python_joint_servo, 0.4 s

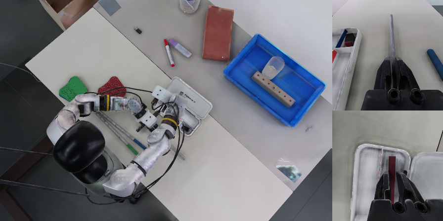R joints -86 -15 115 70 55 -7 57, 374 -30 20, 8 31 -95, 98 16 13, 12. L joints -43 23 -55 21 -23 4 -46, 244 -86 19, -6 -89 -45, -100 7 0, 7. Camera 65 -269 1431, 19 16 -97, 65 -76 1
right.servo_j([-1.496, -0.254, 2.007, 1.224, 0.958, -0.119, 0.996])
right.gripper.move(0.012)
left.servo_j([-0.748, 0.397, -0.956, 0.366, -0.396, 0.073, -0.797])
left.gripper.move(0.007)

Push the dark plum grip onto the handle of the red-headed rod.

right.servo_j([-1.665, -0.540, 2.022, 0.749, 0.974, 0.005, 0.911])
right.gripper.move(0.006)
left.gripper.move(0.000)
